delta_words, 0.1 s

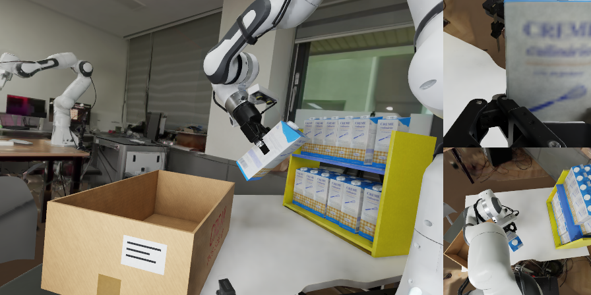R 156 42 681, 56 68 -48, -64 -2 -77, 68. Camera 359, 1 7 100, 99 -12 0

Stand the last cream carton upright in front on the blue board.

R right 45 up 26 away 28 tipnear 3 ccw 8 tipright 6 close 38
